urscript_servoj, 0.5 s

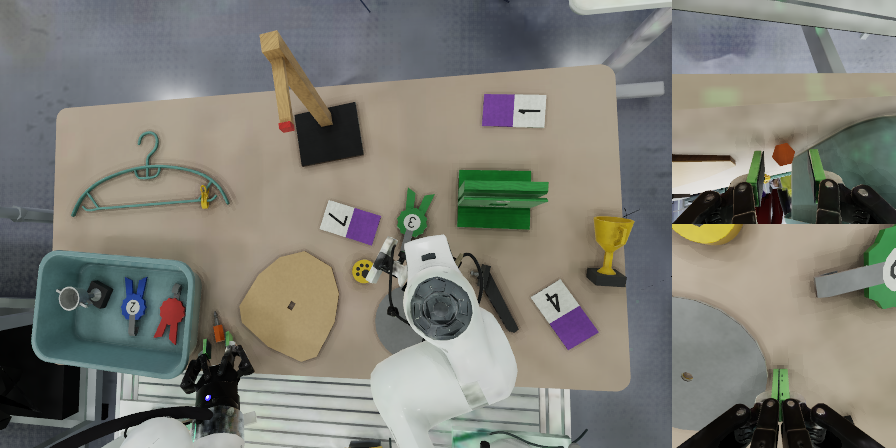R joints 22 -9 1 -148 -2 139 -34, 398 -242 17, 0 0 -100, 87 -49 0, 0. L joints -37 -22 -28 -166 52 132 64, 271 193 26, 63 34 -70, -31 93 18, 41. Camera 467 -210 860, 5 19 -98, 1 -98 -19
servoj([0.3801, -0.1552, 0.0167, -2.5866, -0.0379, 2.4225, -0.5972]) # right
rq_move(255) # right
servoj([-0.6446, -0.3830, -0.4821, -2.8944, 0.9150, 2.2989, 1.1159]) # left
rq_move(134) # left

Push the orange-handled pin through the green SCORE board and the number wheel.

servoj([0.3793, -0.1421, 0.0156, -2.5868, -0.0391, 2.4351, -0.5988]) # right
servoj([-0.6326, -0.3654, -0.4845, -2.8914, 0.9349, 2.3067, 1.0998]) # left
rq_move(133) # left
